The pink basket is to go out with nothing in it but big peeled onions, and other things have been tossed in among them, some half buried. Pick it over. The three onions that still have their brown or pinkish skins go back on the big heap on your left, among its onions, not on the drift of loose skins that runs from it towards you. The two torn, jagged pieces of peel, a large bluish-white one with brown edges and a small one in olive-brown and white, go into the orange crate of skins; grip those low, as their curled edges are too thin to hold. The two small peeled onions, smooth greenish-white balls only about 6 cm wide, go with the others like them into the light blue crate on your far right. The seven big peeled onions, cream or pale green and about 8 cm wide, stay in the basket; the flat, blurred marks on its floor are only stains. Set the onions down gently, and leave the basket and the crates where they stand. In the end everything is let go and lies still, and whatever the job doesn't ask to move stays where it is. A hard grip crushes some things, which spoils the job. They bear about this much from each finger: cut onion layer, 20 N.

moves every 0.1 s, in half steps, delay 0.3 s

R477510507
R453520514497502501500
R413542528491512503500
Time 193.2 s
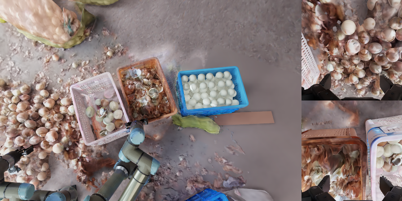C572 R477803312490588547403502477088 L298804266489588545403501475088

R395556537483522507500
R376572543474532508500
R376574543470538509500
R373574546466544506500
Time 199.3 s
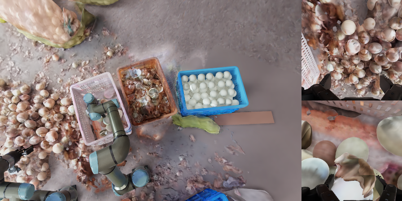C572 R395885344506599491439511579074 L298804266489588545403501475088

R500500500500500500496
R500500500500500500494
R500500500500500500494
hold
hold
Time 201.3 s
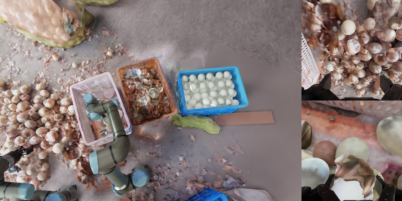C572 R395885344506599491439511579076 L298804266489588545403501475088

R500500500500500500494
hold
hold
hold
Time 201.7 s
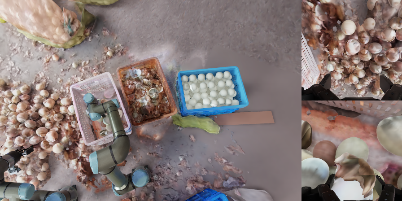C572 R395885344506599491439511579071 L298804266489588545403501475088

R500500500500500500505
R500500500500500500505
hold
R500500500500500500495
R500500500500500500494
R500500500500500500494
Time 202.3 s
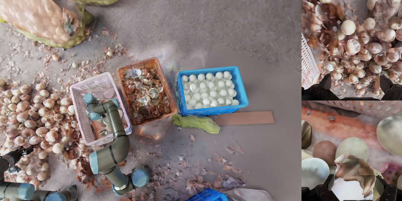C572 R395885344506599491439511579075 L298804266489588545403501475088

hold
hold
hold
R500500500500500500505
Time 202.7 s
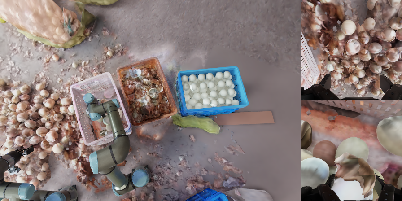C572 R395885344506599491439511579070 L298804266489588545403501475088

R500500500500500500505
R500500500500500500496
R500500500500500500494
R500500500500500500494
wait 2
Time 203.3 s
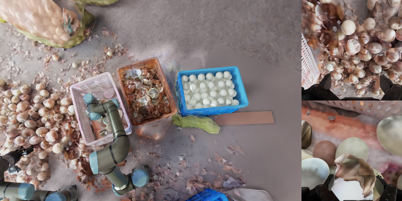C572 R395885344506599491439511579071 L298804266489588545403501475088

hold
R500500500500500500505
R500500500500500500505
R500500500500500500496
R500500500500500500494
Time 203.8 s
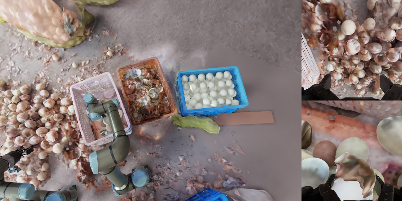C572 R395885344506599491439511579069 L298804266489588545403501475088

R500500500500500500494
hold
hold
hold
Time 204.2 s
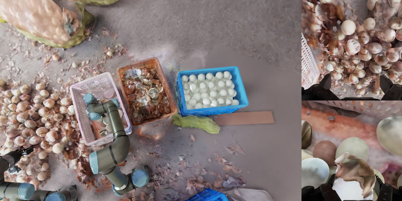C572 R395885344506599491439511579066 L298804266489588545403501475088

R500500500500500500505
R500500500500500500505
R500500500500500500496
R500500500500500500494
R500500500500500500494
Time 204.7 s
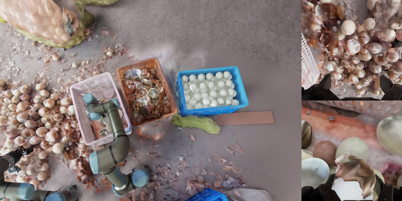C572 R395885344506599491439511579070 L298804266489588545403501475088

hold
hold
hold
R500500500500500500505
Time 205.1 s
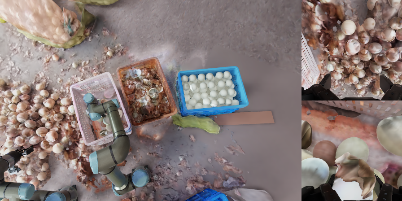C572 R395885344506599491439511579066 L298804266489588545403501475088

R500500500500500500505
hold
R500500500500500500494
R500500500500500500494
R500500500500500500494
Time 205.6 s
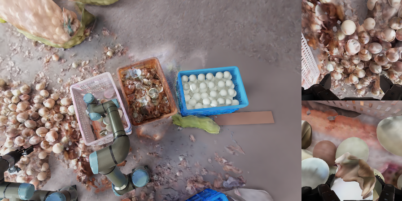C572 R395885344506599491439511579071 L298804266489588545403501475088

hold
hold
hold
R500500500500500500505
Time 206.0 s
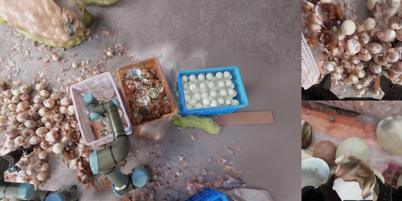C572 R395885344506599491439511579065 L298804266489588545403501475088

R500500500500500500505
hold
R500500500500500500494
R500500500500500500494
R500500500500500500494
hold
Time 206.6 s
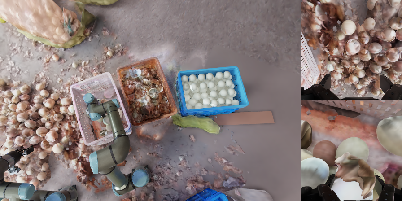C572 R395885344506599491439511579070 L298804266489588545403501475088

hold
R500500500500500500505
R500500500500500500505
hold
R500500500500500500494
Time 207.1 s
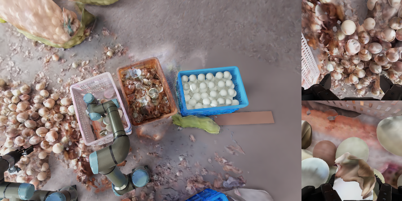C572 R395885344506599491439511579064 L298804266489588545403501475088

R500500500500500500494
R500500500500500500494
hold
hold
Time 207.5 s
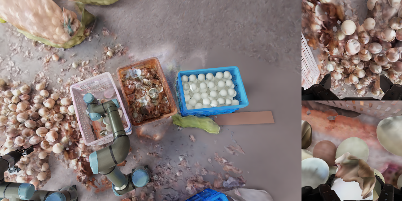C572 R395885344506599491439511579067 L298804266489588545403501475088

hold
R500500500500500500505
R500500500500500500505
hold
R500500500500500500495
R500500500500500500495
